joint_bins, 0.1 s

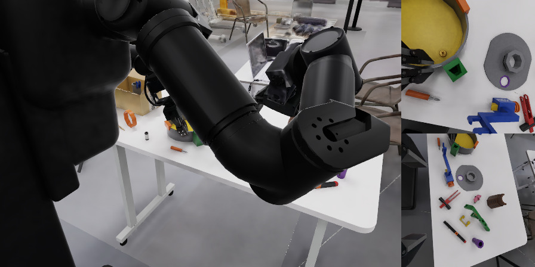R joints 22 -54 -30 -126 -126 70 -58, 331 -337 251, 44 16 -88, 1 -98 -18, 107. L joints -58 31 -85 -92 55 57 -4, 420 47 43, 15 -32 -94, -90 -43 1, 8. Camera -345 -555 631, 70 48 -52, 56 -83 -1

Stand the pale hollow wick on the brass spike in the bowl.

128 128 128 128 128 128 128 255 122 130 119 128 118 120 114 0
